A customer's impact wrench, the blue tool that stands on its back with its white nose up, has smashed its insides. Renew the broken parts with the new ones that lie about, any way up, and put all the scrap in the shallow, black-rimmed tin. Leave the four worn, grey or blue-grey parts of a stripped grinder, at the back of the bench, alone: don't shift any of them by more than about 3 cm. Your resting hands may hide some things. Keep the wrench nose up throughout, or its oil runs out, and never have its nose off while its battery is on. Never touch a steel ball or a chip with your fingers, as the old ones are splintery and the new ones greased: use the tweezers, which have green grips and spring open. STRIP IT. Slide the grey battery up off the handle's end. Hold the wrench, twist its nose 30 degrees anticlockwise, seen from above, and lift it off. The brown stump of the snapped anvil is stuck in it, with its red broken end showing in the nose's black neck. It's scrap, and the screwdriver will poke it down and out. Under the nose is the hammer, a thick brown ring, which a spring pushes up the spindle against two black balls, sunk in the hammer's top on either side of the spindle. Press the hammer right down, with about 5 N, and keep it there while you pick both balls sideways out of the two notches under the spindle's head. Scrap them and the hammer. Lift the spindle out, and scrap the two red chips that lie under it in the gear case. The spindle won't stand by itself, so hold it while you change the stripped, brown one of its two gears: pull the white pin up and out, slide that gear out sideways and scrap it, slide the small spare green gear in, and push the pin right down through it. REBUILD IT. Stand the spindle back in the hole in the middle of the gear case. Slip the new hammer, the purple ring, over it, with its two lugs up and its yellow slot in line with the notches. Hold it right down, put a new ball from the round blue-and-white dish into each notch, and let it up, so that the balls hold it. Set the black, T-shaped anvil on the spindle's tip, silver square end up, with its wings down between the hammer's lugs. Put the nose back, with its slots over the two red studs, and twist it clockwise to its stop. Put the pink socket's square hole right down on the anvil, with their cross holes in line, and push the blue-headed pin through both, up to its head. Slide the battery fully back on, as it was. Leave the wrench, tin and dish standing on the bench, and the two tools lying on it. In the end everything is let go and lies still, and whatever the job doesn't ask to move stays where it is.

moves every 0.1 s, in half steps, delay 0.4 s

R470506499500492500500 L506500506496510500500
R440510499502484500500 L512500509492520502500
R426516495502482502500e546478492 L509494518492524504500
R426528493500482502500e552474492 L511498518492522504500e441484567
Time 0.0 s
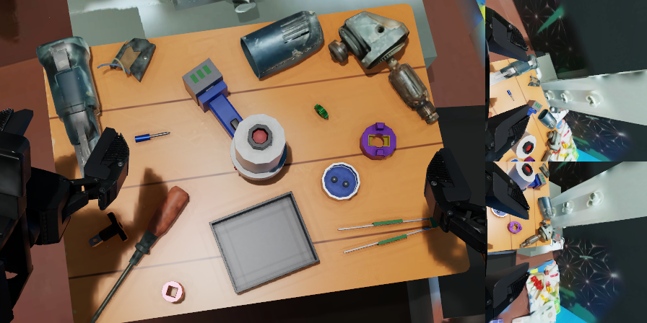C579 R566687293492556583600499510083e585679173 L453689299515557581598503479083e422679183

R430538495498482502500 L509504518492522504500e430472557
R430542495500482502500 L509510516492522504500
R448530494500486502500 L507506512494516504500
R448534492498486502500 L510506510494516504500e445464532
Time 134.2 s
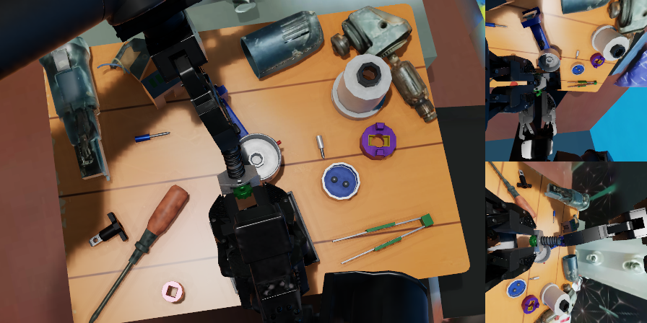C579 R500721282480567571596500528024e590680204 L495714297541569441520430432007e437626276

hold
hold
hold
hold
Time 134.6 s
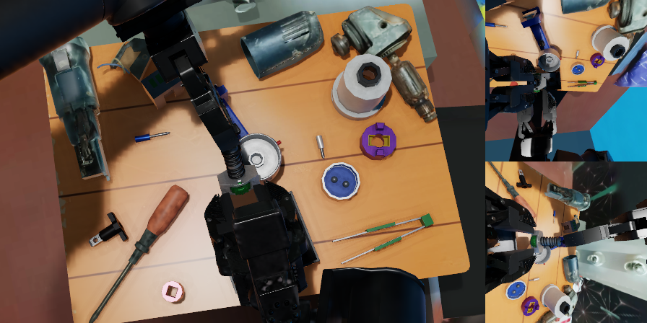C579 R500722282480568571596500528033e589680205 L495714297541569441520430432007e437626276

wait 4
R504480490
R505460480
R526454495
R549460512
R547472520
R537496530492494494500e513492515
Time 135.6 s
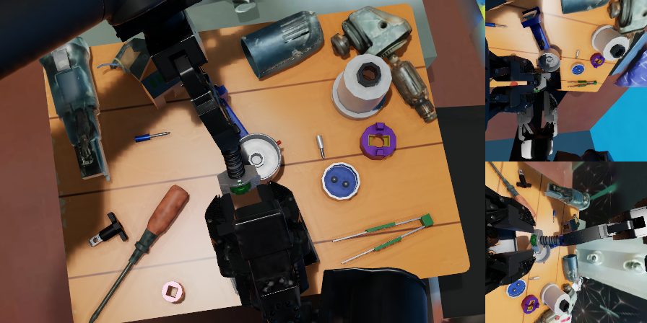C579 R500721282480568571596499527035e590680205 L495714297541569441520430432007e437626276

R538520538482488491500e506490538
R538512544490494492500
R534516539486492491495
R529528533471488487495
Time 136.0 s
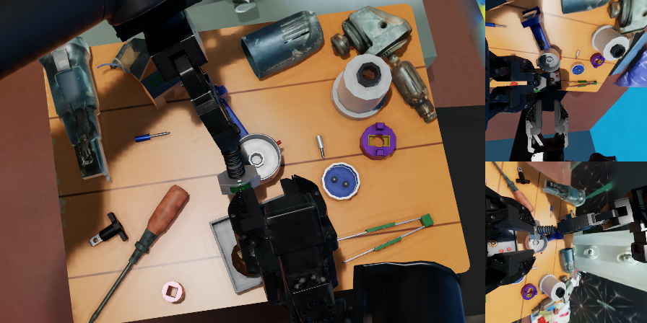C579 R508714283479569569596500529035e596677206 L495714297541569441520430432007e437626276

R540528552469490481494
R540530554471492481500
R538536548469496481494
R536540542465500482495
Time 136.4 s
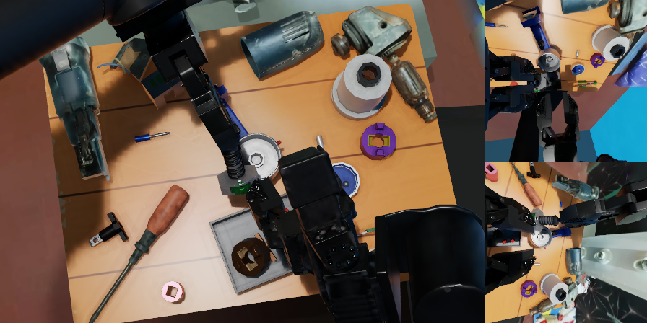C579 R513719288478580556593499537033e596675215 L495714297541569441520430432007e437626276

R532542539465504482500
R534544539467508481500e470442589
R521528523479506489500e493452560
R523524521486510491500
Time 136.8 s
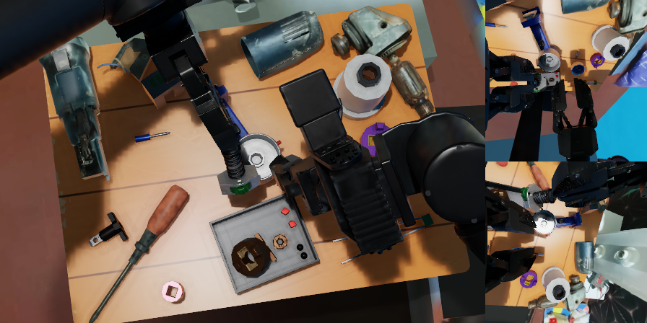C579 R520726296486593535591498542027e591670232 L495714297541569441520430432007e437626276

R515532513482512493500
R515532515482514493500
R510518510488508497500e491470528
R506518504492508498500e501474522
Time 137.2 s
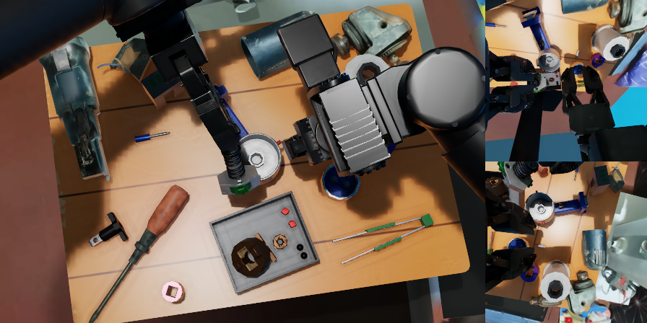C579 R525732302496598517592497538025e585661247 L495714297541569441520430432007e437626276

R510518506494510498500
R506520500494510498500
R502516502494508500500
R500514500494506500500
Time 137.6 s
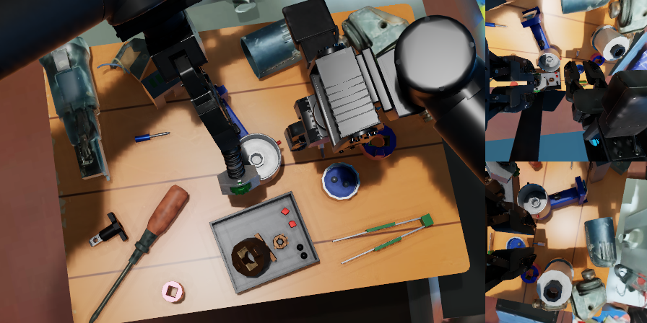C579 R526737304499600507595499532025e581657252 L495714297541569441520430432007e437626276

R504512502494506498500
R502514500496506500500
R500510500496506500500e498490508
R502506500e500490508
